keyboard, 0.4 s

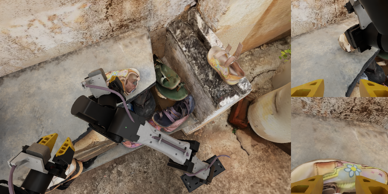R -139 579 283, -10 35 93, 94 -28 21, 31. L -246 522 74, 27 21 94, 96 -1 -27, 35. Camera 650, -2 93 36, 100 2 0

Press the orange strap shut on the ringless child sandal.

R> a1 r1 x1 L> x1
